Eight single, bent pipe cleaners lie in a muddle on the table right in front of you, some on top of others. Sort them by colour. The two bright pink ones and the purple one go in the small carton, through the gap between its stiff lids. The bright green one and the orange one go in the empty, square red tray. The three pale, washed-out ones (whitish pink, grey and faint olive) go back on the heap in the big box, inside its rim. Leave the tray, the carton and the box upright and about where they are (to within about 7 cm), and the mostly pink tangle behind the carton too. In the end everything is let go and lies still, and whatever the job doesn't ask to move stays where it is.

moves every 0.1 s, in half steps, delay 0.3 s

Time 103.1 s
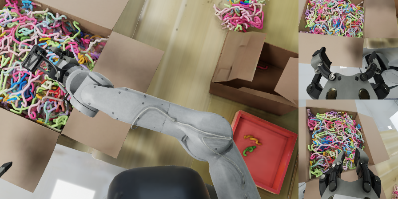C577 R422733339438549561557474578029e535703273 L386733269530560574593499464121e403736164

hold
hold
hold
hold
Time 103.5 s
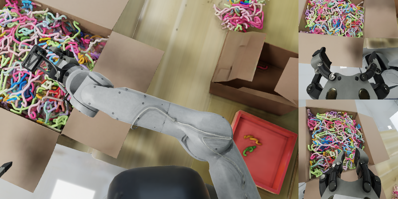C577 R422733339438549561557474578029e535703273 L386733269530560574593499464121e403736164

done
